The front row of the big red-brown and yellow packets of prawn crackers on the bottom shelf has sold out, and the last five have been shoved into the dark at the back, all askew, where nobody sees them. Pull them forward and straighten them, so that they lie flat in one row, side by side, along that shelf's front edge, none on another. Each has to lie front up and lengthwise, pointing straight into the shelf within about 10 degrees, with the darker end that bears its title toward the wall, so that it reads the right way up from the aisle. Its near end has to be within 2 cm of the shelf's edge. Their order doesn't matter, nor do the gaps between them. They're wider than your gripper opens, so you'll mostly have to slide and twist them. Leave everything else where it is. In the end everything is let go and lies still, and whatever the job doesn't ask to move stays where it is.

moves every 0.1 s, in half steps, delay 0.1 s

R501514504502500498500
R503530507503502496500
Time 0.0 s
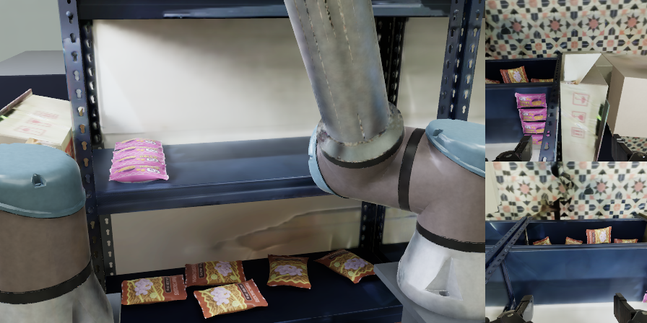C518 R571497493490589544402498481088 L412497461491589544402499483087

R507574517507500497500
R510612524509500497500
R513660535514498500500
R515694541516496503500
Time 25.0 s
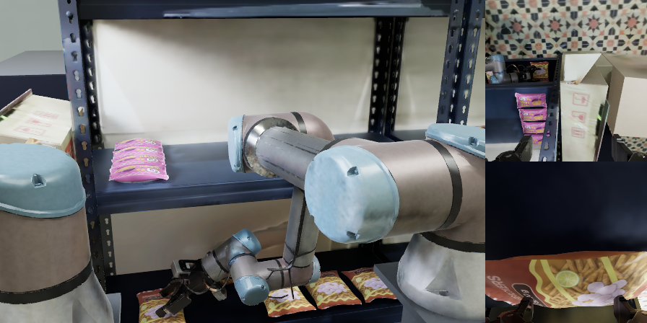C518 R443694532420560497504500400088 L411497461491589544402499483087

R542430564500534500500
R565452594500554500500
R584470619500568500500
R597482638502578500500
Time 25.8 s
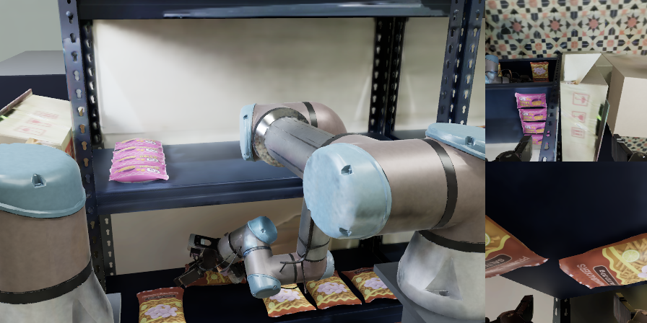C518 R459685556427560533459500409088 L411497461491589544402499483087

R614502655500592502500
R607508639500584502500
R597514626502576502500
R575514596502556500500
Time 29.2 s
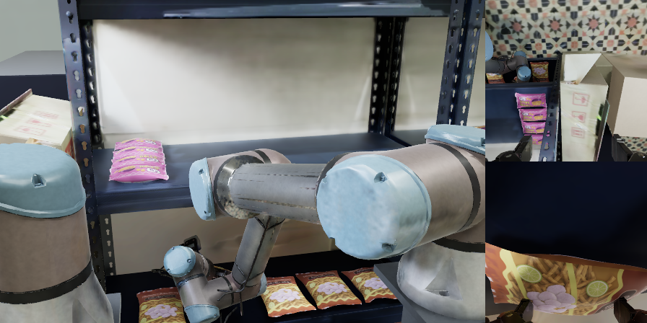C518 R481697572526560576406499534088 L411497461491589544402499483087

R542502395501584496500
R551502391501578496500
R555502386501566496500
R556504382498558498500
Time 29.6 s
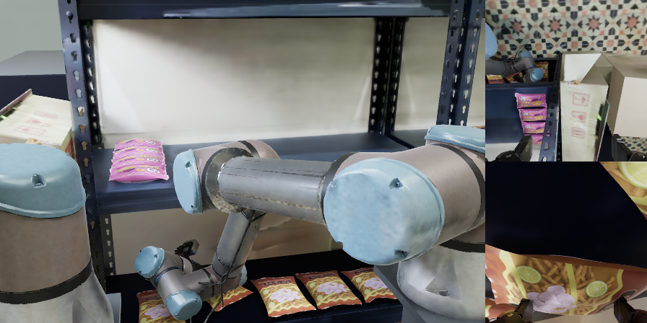C518 R485697561552560561424499565088 L412497461491589544402499483087

R549504389498544498500
R539504399498534500500
R529504424498522500500
R519504444498514500500
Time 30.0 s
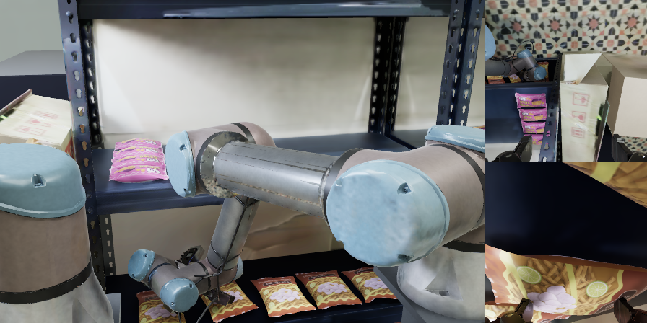C518 R490697548564559549439499579088 L412497461491589544402499483087

R512492465498506500500
R506480479
R501446484
R498412488500496500500
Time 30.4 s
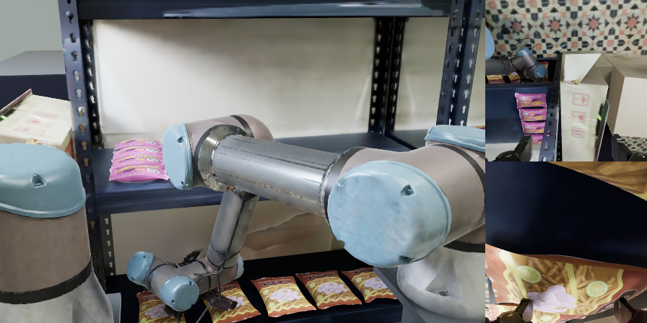C518 R492696543566559546442500582088 L412497461491589544402499483087

R488394472500484502500
R483390455497472504500
R474394425495452505500
R466398399495438507500
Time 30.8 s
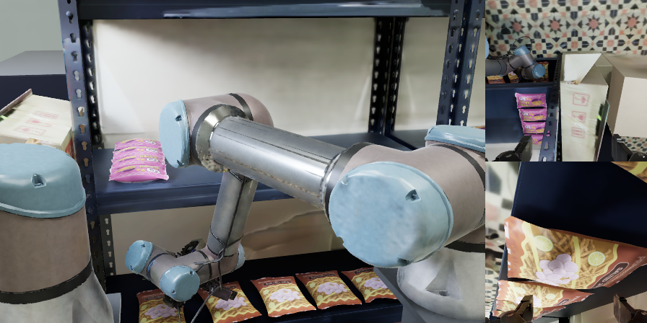C518 R491686539563560549438501578088 L412497461491589544402499483087

R459400380492426509500
R455400367492418509500
R455404369491420507500
R456410373491424505500
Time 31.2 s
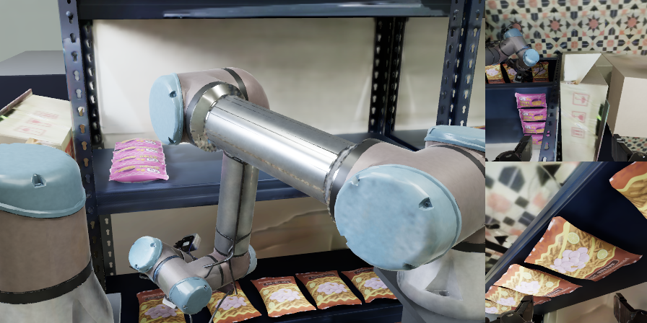C518 R487675526545564563419501558088 L412497461491589544402499483087

R464426397493438503500
R473442420495452503500
R482460448498468502500
R489474470500480502500
